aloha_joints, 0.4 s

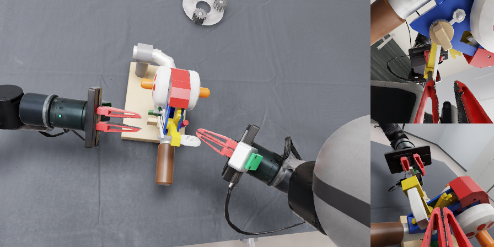R joints -4 145 -31 -112 -58 36, 291 32 224, 56 82 -14, 77 -45 45, 0. L joints -7 127 -82 -89 59 -24, 326 159 198, -18 -97 13, 86 -9 51, 17. Camera 153 198 700, 31 -25 -92, -10 -97 24
[-0.118, 2.209, -1.427, -1.561, 1.026, -0.416, 0.19, -0.071, 2.536, -0.537, -1.955, -1.014, 0.625, 0.00]

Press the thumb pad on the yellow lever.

[-0.118, 2.209, -1.427, -1.561, 1.026, -0.416, 0.19, -0.076, 2.540, -0.535, -1.952, -0.989, 0.630, 0.00]
